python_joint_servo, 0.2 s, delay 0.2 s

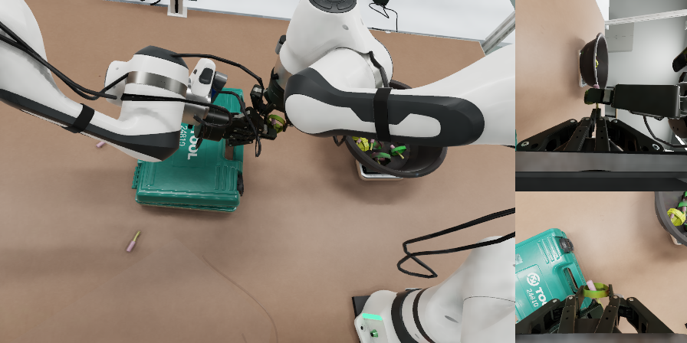R joints 63 1 -27 -129 -4 131 65, 426 -198 207, 4 -7 -100, -40 -92 5, 46. L joints -11 50 -54 -96 -101 159 65, 395 -184 205, -2 -98 -22, 0 -22 98, 6. Camera -1 -2 851, 42 -20 -89, -6 -98 20
right.servo_j([1.096, 0.014, -0.469, -2.256, -0.073, 2.287, 1.133])
right.gripper.move(0.046)
left.servo_j([-0.196, 0.876, -0.947, -1.675, -1.768, 2.779, 1.131])
left.gripper.move(0.006)

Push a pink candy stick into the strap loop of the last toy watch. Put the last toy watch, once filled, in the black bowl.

right.gripper.move(0.006)
left.servo_j([-0.204, 0.889, -0.939, -1.664, -1.761, 2.769, 1.138])
left.gripper.move(0.023)
